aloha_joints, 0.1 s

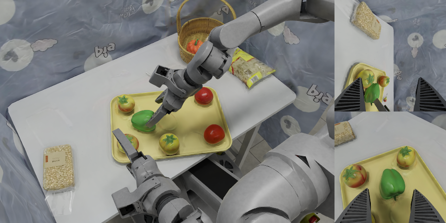R joints 3 -35 -103 -117 126 -32 -51, 483 73 94, 38 32 -87, 64 -77 0, 97. L joints 154 -17 -12 -163 -97 22 25, 361 248 185, 93 -3 -38, 38 0 93, 119. Camera -46 379 906, 50 -34 -80, -56 -83 0
[2.682, -0.302, -0.213, -2.839, -1.687, 0.376, 0.436, 0.99, 0.059, -0.617, -1.795, -2.041, 2.192, -0.554, -0.895, 0.81]

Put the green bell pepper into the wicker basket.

[2.682, -0.302, -0.213, -2.839, -1.687, 0.376, 0.436, 0.99, 0.063, -0.618, -1.795, -2.041, 2.191, -0.554, -0.891, 0.82]
